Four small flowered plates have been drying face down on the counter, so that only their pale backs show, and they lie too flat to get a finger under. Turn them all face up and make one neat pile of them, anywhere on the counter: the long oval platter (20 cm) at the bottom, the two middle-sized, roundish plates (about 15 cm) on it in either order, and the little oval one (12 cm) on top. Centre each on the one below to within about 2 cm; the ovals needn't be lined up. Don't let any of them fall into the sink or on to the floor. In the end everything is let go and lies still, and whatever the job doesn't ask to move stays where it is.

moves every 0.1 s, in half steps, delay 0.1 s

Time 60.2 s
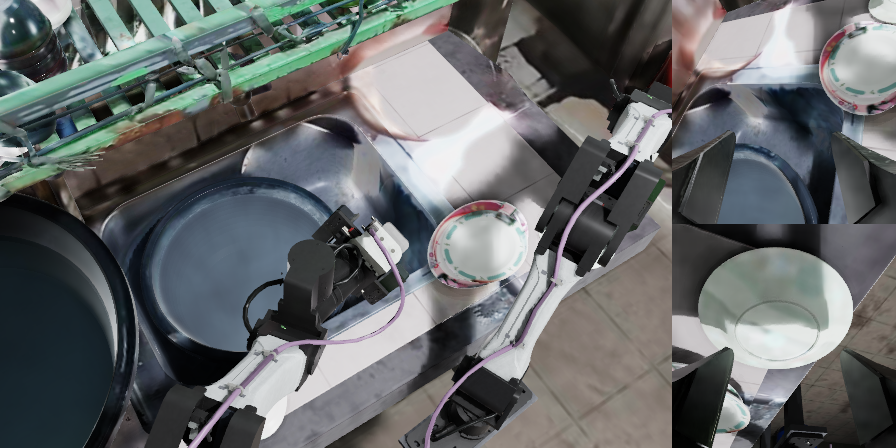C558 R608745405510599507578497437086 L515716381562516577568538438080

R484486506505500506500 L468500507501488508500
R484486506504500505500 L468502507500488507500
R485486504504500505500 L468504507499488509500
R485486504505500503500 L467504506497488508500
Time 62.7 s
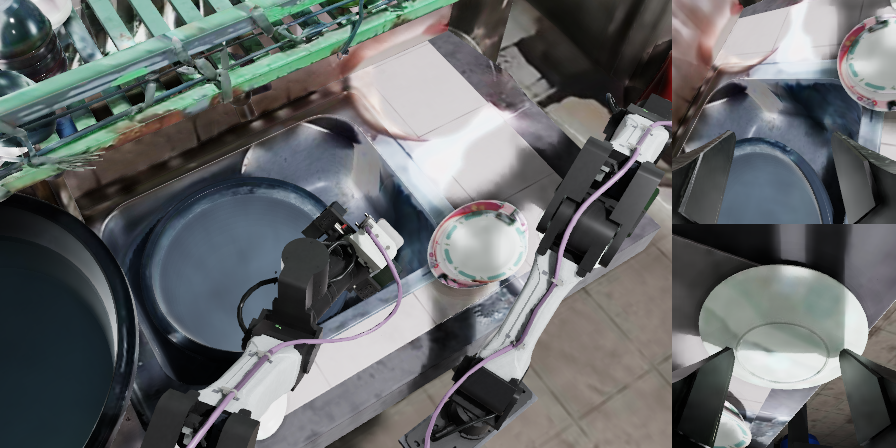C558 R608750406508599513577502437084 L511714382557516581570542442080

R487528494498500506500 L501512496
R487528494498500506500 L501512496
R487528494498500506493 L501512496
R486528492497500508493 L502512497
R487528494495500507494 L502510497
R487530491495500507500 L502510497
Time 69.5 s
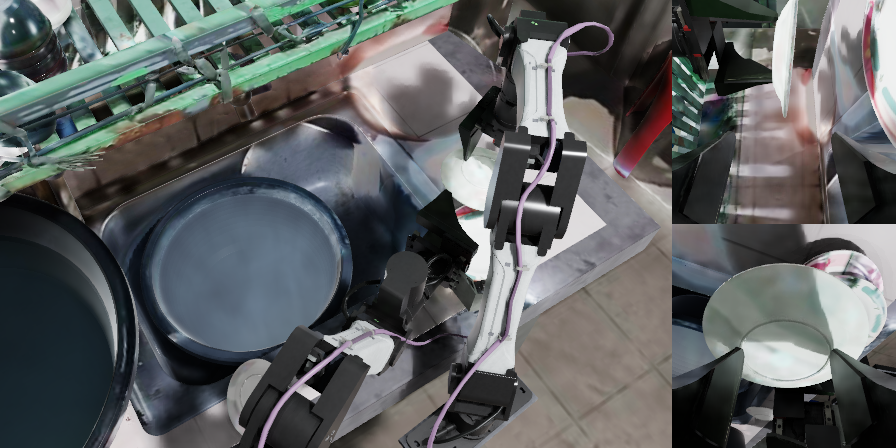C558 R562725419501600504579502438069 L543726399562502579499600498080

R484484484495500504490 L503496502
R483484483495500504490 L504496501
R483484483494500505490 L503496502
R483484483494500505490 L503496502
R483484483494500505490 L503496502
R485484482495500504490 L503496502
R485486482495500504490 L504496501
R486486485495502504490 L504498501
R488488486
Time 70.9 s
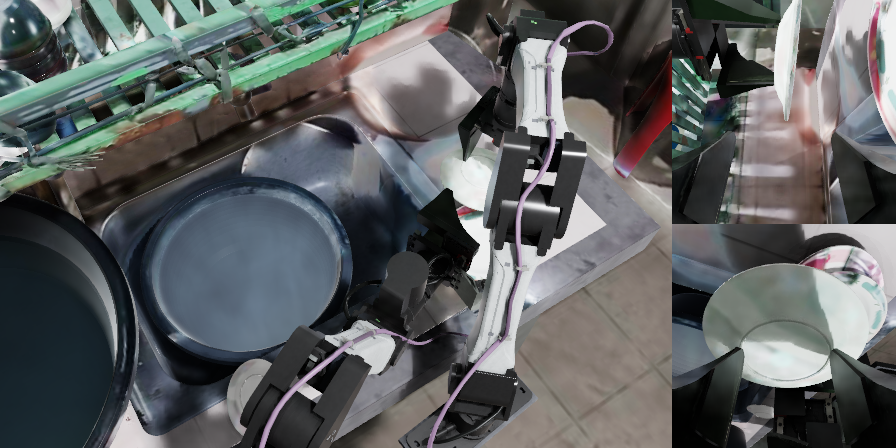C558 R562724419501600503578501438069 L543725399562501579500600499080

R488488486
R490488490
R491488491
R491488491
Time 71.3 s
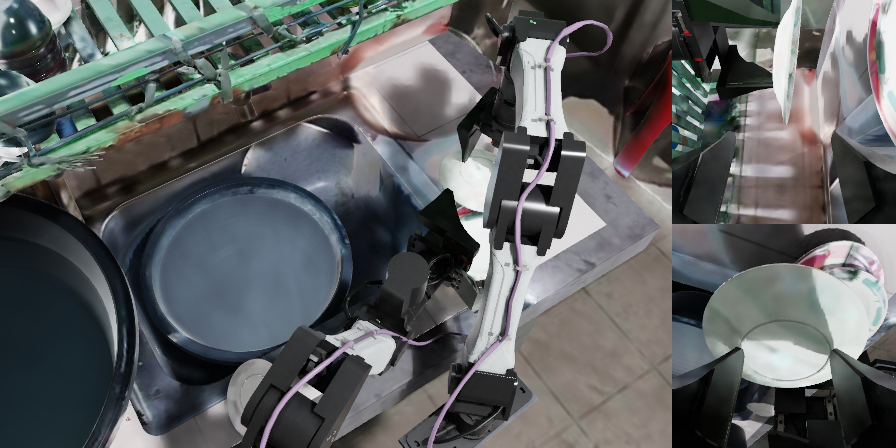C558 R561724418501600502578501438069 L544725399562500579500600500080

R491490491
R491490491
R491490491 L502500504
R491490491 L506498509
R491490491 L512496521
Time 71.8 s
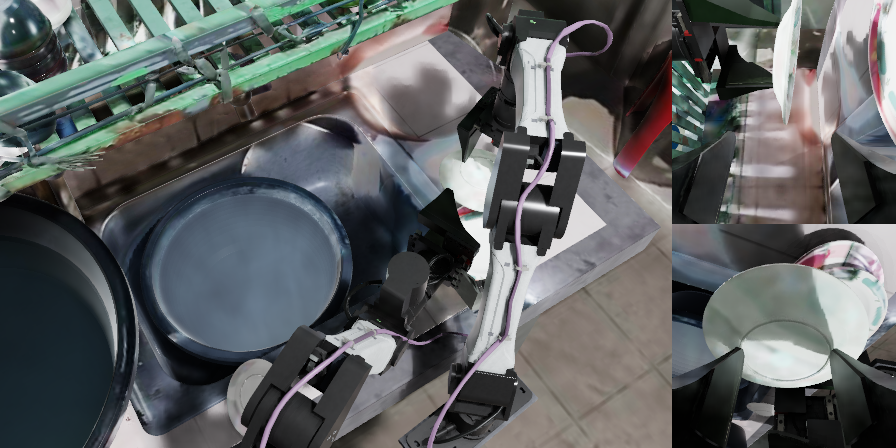C558 R561724418500600502578501438069 L544725400562500579500600500080

R492490494 L518498527
R493490495 L520504534
R497492498 L523514533491500506500
R498492499 L518524527488500506500
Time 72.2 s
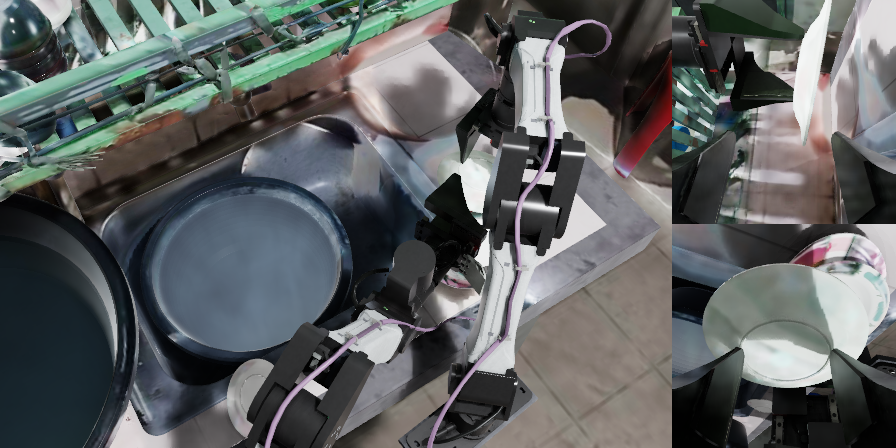C558 R560724417500600501578501438069 L547720404562494579503600505080

R498492499 L511530520487500508500
R498492499 L506534509487500508500
R500492500 L502532504487500508500
R500492500 L500530503490500508500
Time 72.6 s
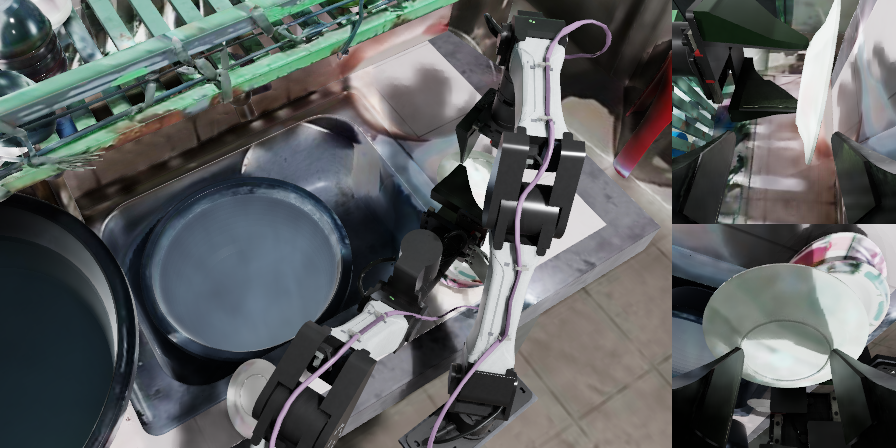C558 R560724417499600501578501438069 L549720407562495579502600504080

R500492500 L502526501491500506500
R499492502 L502524501491500506500
R499492502 L500522500492500504500
R499494502 L500522500492500504500
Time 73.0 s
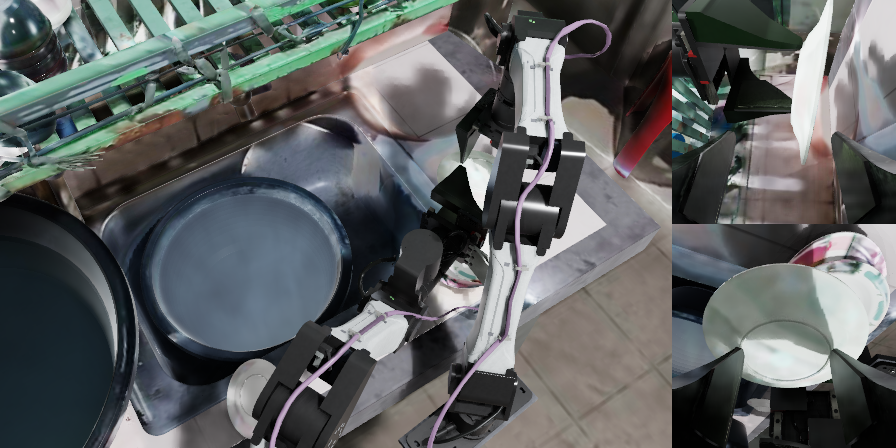C558 R560723417499600501578501438069 L549721407562497579502600503080

R500494500 L500520500492500504500
R498494499 L500522500492500504500
R498494499 L499522502492500504500
R498494499 L500520500492500504500
R500494500 L502522501492500504500
R498494499 L500522500492500504500
R498494499 L500522500492500504500
R498494499 L500520500492500504500
R498494499 L500520500492500504500
R500494500 L500522500492500504500
R500496500 L500520500492500504500
R500496500 L500522500492500504500
R500496500 L500522500492500504500
R500494500 L500520500492500504500
R500496500 L500520500492500504500
R500496500 L500522500492500504500
R500496500 L500522500492500504500
R500496500 L502520501492500504500
R500494500 L500522500492500504500
R500496500 L500522500492500504500
R500496500 L500522500492500504500
R500496500 L500522500492500504500
R500496500 L500520500492500504500
R500496500 L500520500492500504500
R500496500 L500516500495500504500
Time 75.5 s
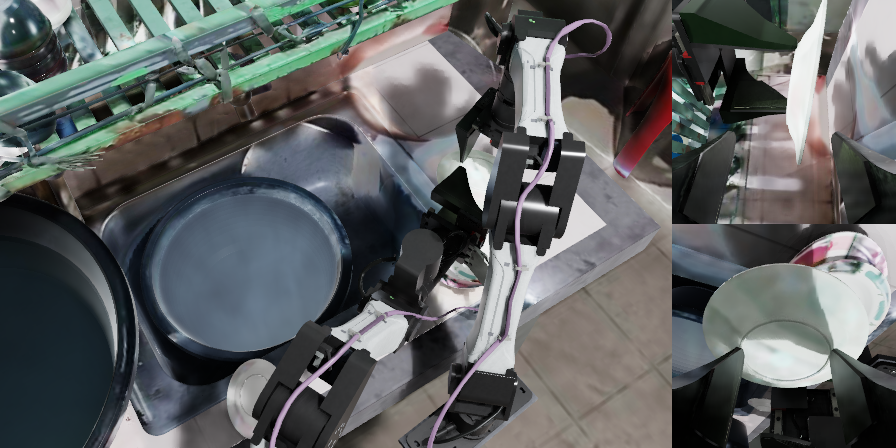C558 R560723417499600501578501437069 L549722407562498579501600502080

R500496500 L500512500
R500496500 L500512500
R500496500 L500510500
R500496500 L500510500
R500496500 L500510500
R500496500 L500510500
R500496500 L500510500
R500496500 L500510500
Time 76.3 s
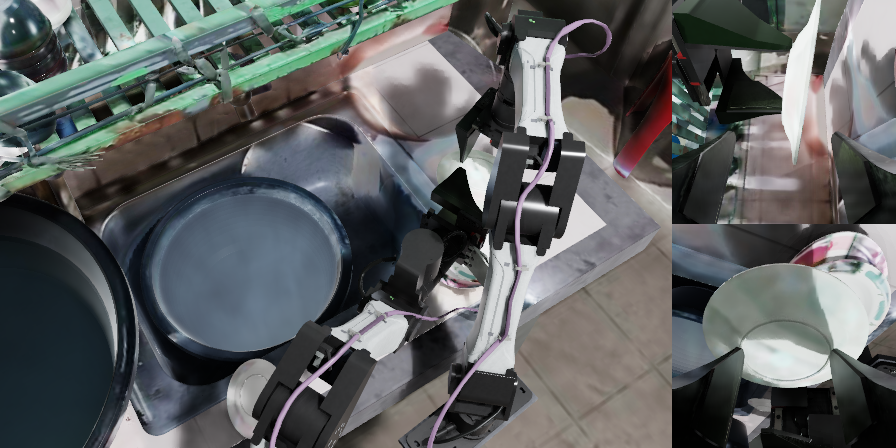C558 R560723417499600501578501437069 L549722407562499579500600501080

L500508500
L500506500
hold
hold
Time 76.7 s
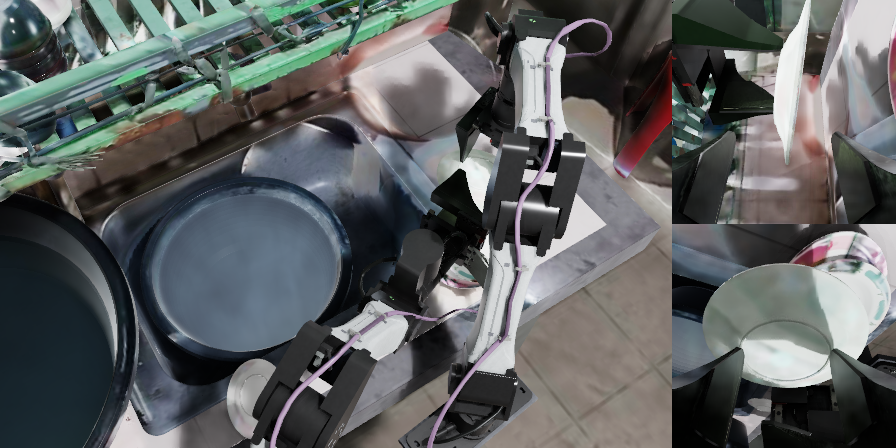C558 R560723417499600501578501437069 L549724407562500579500600500080

hold
hold
L500496500500500500483
L499494502500500500483
L499496502500500500460
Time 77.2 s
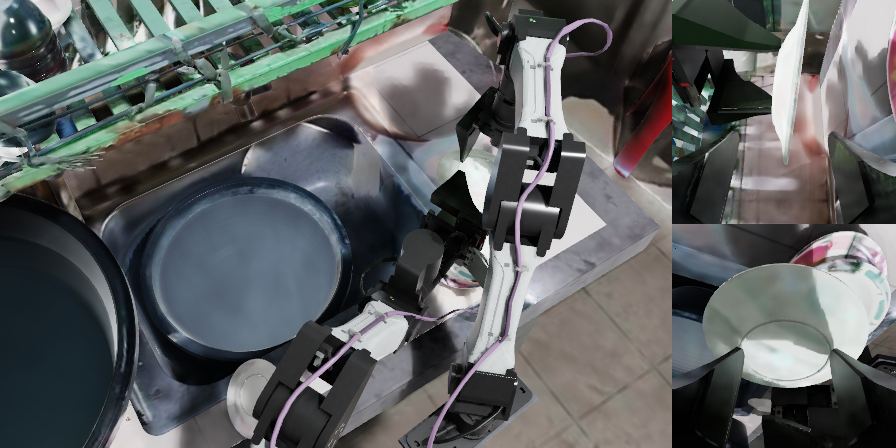C558 R560723417499600501578502437069 L549724407562501579499600499064

L500494500500500500460
L499492502500500500460
L499492502501500498470
L499492502501500498481
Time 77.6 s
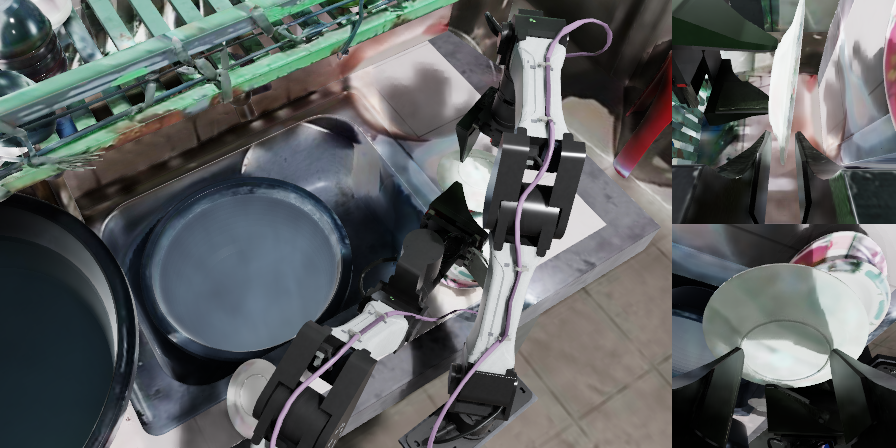C558 R560723417499600501578502437069 L549724408562501579499600499014

L500496500498500499494
L500500500497500500495
L500502500497500500495
hold
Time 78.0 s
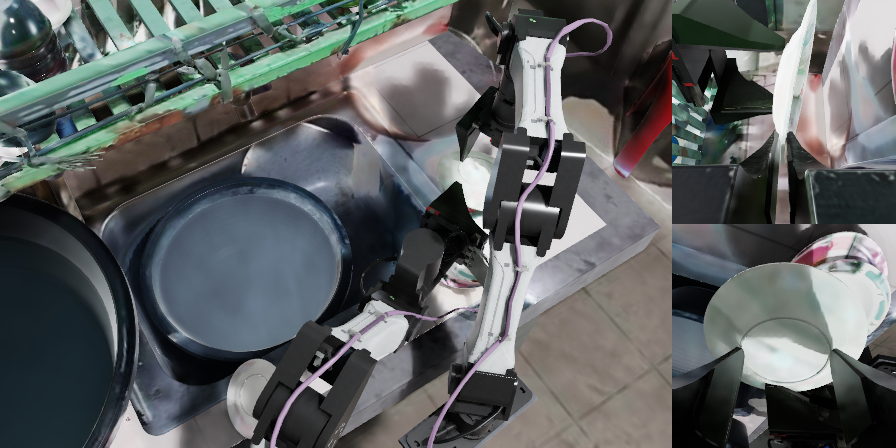C558 R560723417499600502578502437069 L549723408561500579500600501006

R501500498500498500514
R501500498500498500514
R501500498500498500510
L498482499
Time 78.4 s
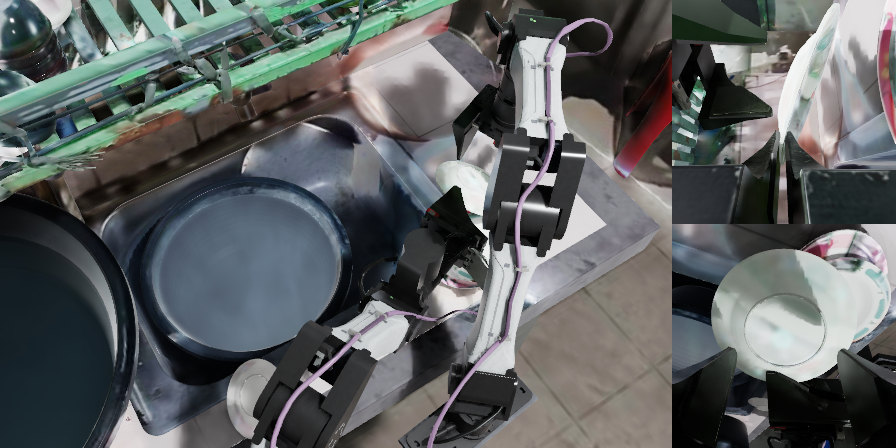C558 R560722417499600502578502437081 L549726408561504579497600497004

R502506501 L498470499507500493500
R502506501 L498468499509500494497
R506500502501500498500 L498468499509500494497
R510492500503500495500 L498468499509500494497
R530476492511504491500 L497454500507500490497
R550460484516506487500 L494442501506500485497
R581446471521512481505 L489420502493502468497
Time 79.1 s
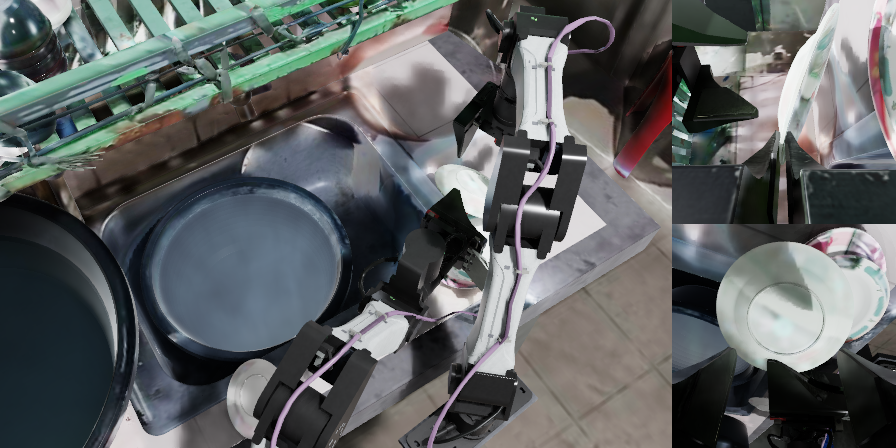C558 R560719416499600505578503437081 L549727408561506579497600496004

R613446464524516473505 L484398506483502451497
R639450465522522469505 L479380505462502425497
R649452475522524464500 L479358505448502403497
R642456489519522467500 L478350507434502381497
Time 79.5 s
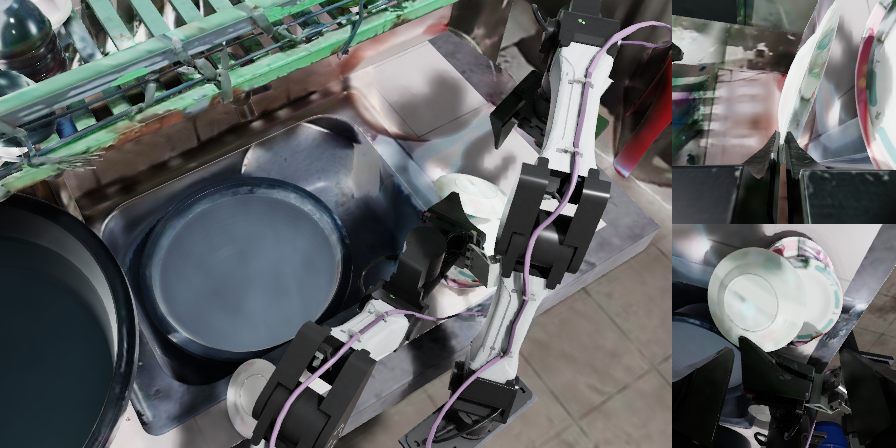C558 R577705407510598518569506428086 L548727407561508579520595475004

R631456504517520468500 L479356510423502366497
R606460516515514471500 L486376502412504360497
R585472518510512475500 L493396495403508359497
R558498514503508482500 L503410485397508362497
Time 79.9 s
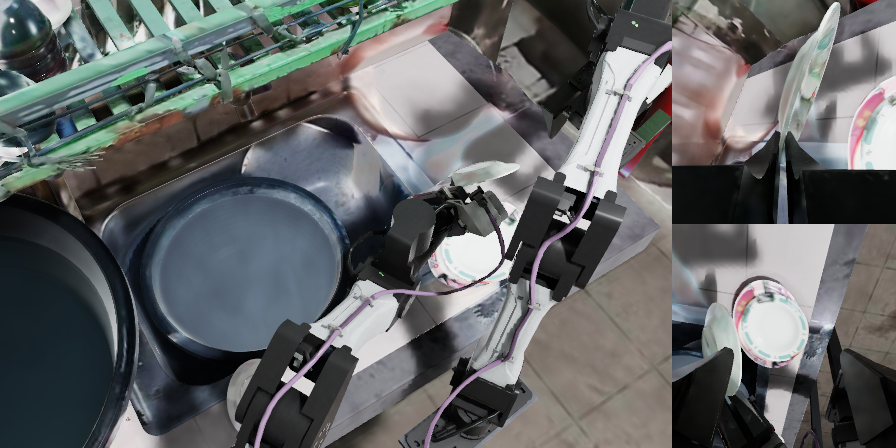C558 R590697406522594525563506423086 L546720409559505581564558450004

R544514514498504489500 L510412478394508362497
R537522514494502491500 L515408471390504364497
R534522514496502492500 L519404467388500368497
R533522516496502492500 L523404457383494374497
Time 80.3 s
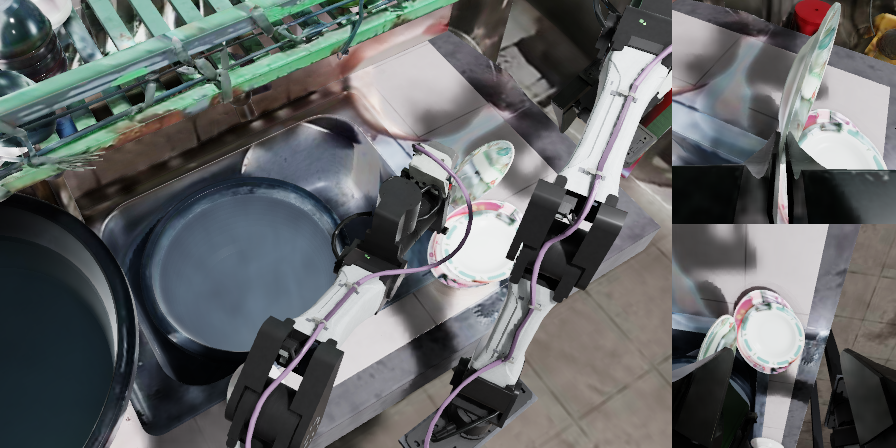C558 R593695406525593527563506422086 L547722408560514579580480443004

R531524515496504492500 L528408446380492382497
R531524515496504492500 L534426431379486398497
R531524515496504492500 L538438422379484411497
R531524515496504492500 L537460419396482432497
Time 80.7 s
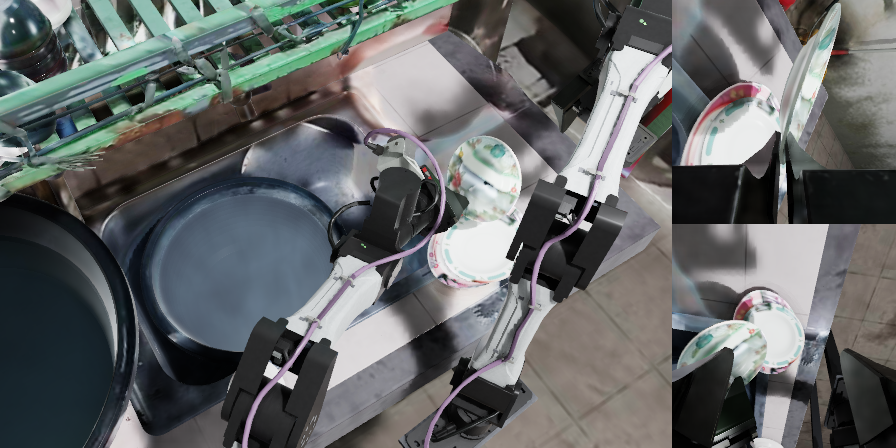C558 R593695406525593527563506422086 L550724400561534572555417492004

R531524515496504492500 L541476421412482448497
R530524516496502492500 L539494430439486465497
R526522516496502495500 L532512440457490477497
R515514513 L515516461475494487497
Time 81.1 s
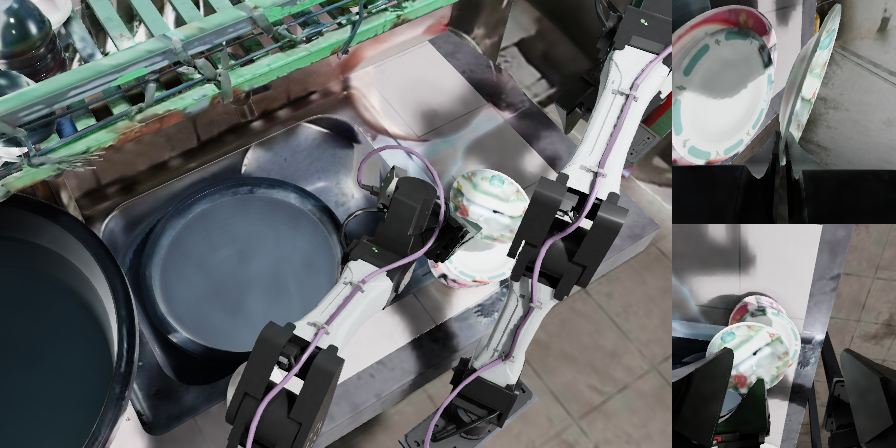C558 R595696406527593524562503421086 L555730392561548563541413526004

R510508510 L501510484487494491497
R509504509 L497496498496496492497
R509504509 L494498501499496492497
R508504510 L496494502500498493497
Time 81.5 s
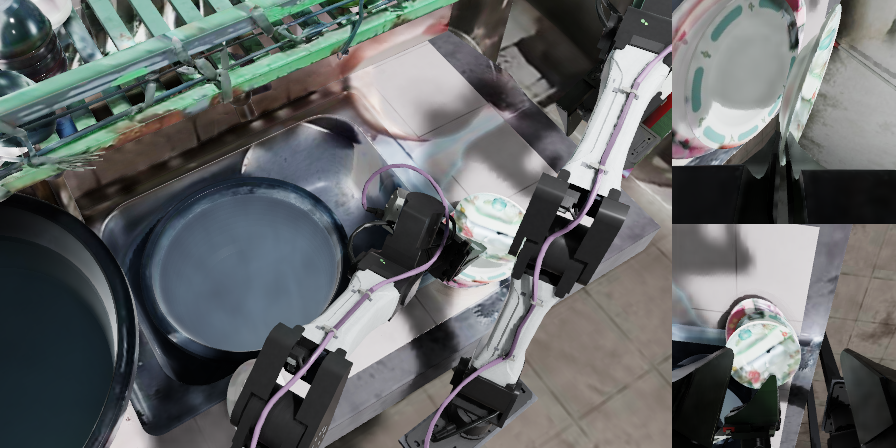C558 R596697407527593523561502421086 L557736387561553559540415535004

R508504510 L497490505500498493497
R507502507 L498482506503498492497
R505502506 L498482506503498492497
R505502506 L498482506503498492497
R504502508 L497482508503498492497
R504502508 L497482508503498492497
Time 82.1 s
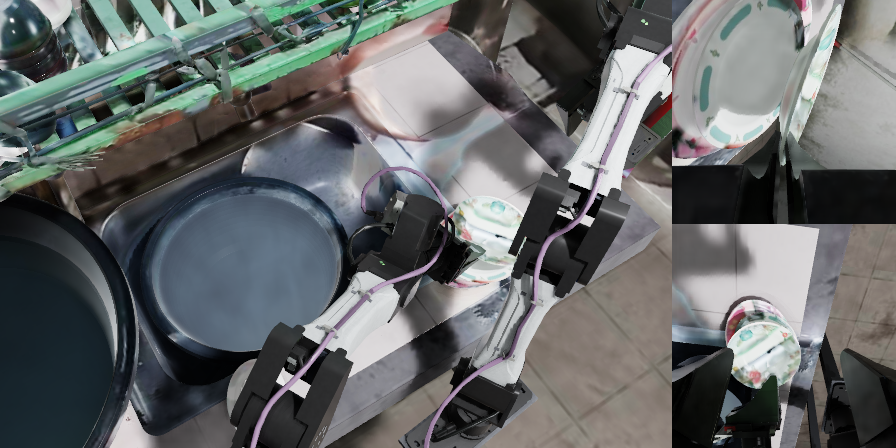C558 R596697407528593523561501421086 L557737387561553559539415536004

R505502506 L498484506503498492497
R505502506 L499486504502500494497
R504502508 L499486504
R504502508 L500486503
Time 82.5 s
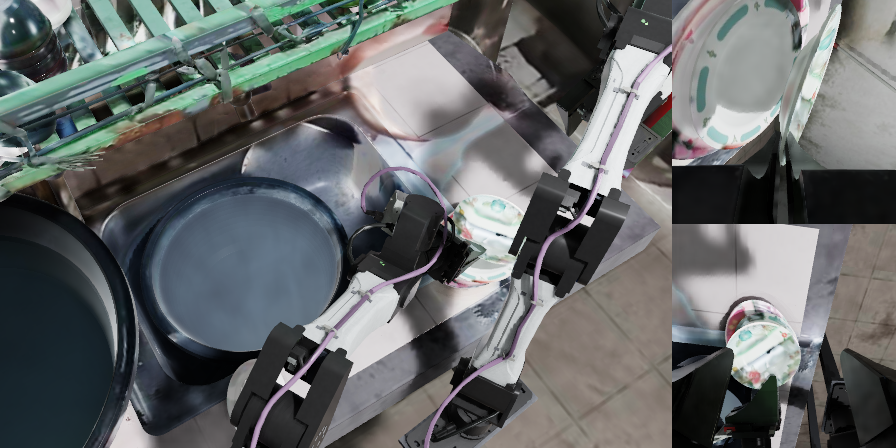C558 R596697407528593523561501421086 L557736387561553559539415536004

R504502508 L500486503
R504502508 L499486504
R505502506 L499486504
R504502505 L499486504
R502500504 L499486504
L499486504
L500486503
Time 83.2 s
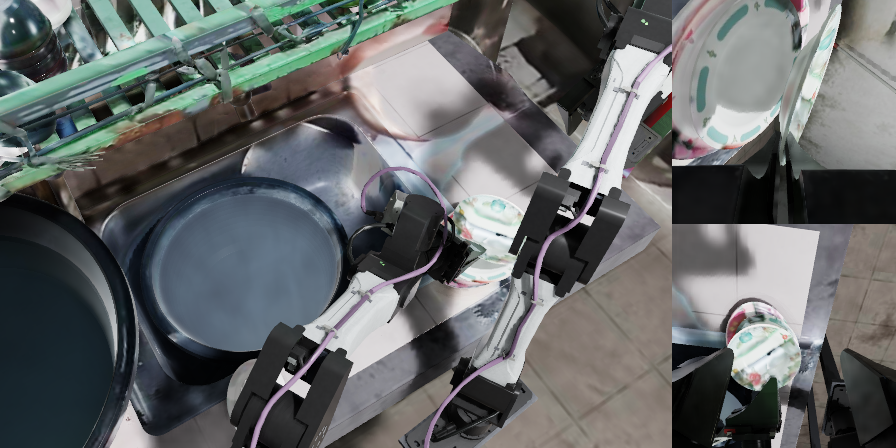C558 R596698408528593524562502421086 L557736387561553559538415536004

L502488501
L502488501
L502490501
L500490500
